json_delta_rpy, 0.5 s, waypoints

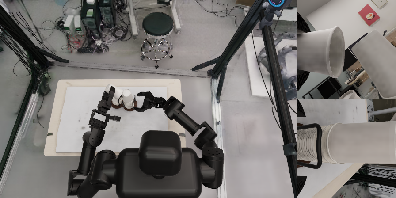R 478 136 98, 21 88 -43, 97 -23 0, 94. L 493 270 292, 96 -26 6, 21 60 -77, 60. Camera -21 49 1342, 39 -1 -92, -1 -100 1

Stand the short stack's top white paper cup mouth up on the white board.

{"right": {"position": {"x": -12.3, "y": -47.5, "z": 38.8}, "rotation": {"roll": 0.3, "pitch": -0.2, "yaw": 0.0}}, "left": {"position": {"x": -21.8, "y": 3.5, "z": -3.5}, "rotation": {"roll": -44.3, "pitch": 12.8, "yaw": -8.3}, "grip": 0.59}}
